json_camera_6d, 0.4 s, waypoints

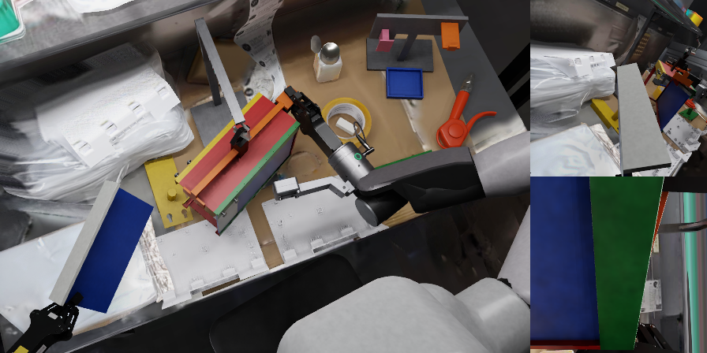R 48 -150 975, -59 -77 24, 6 -33 -94, 21. L -334 214 917, 51 -66 56, 82 19 -53, 4. Camera 1077, 0 -27 -96
{"right": {"position": [0.048, -0.150, 0.975], "rotation": [-0.802, 0.546, -0.240, 0.056, -0.332, -0.941], "gripper": 0.021}, "left": {"position": [-0.334, 0.214, 0.917], "rotation": [-0.244, -0.732, -0.637, 0.824, 0.189, -0.534], "gripper": 0.004}}

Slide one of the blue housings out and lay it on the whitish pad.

{"right": {"position": [0.048, -0.150, 0.975], "rotation": [-0.803, 0.546, -0.240, 0.056, -0.332, -0.942], "gripper": 0.000}, "left": {"position": [-0.346, 0.229, 0.934], "rotation": [-0.513, -0.697, -0.501, 0.716, -0.026, -0.697], "gripper": 0.000}}
